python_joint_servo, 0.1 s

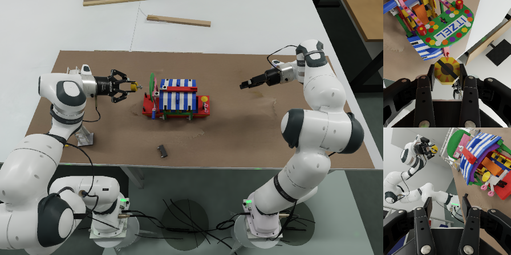R joints 19 9 -38 -116 67 68 -66, 470 -255 277, -23 96 -18, 43 -7 -90, 52. L joints -2 -41 1 -150 -63 122 -37, 430 242 311, 40 -75 -53, 77 -5 64, 38. Camera -189 -7 1126, 46 -1 -89, 0 -100 2
right.servo_j([0.331, 0.151, -0.668, -2.029, 1.177, 1.188, -1.150])
right.gripper.move(0.052)
left.servo_j([-0.032, -0.708, 0.021, -2.620, -1.107, 2.134, -0.646])
left.gripper.move(0.038)

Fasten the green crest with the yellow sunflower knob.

left.servo_j([-0.036, -0.600, 0.043, -2.628, -1.186, 2.225, -0.479])
left.gripper.move(0.000)
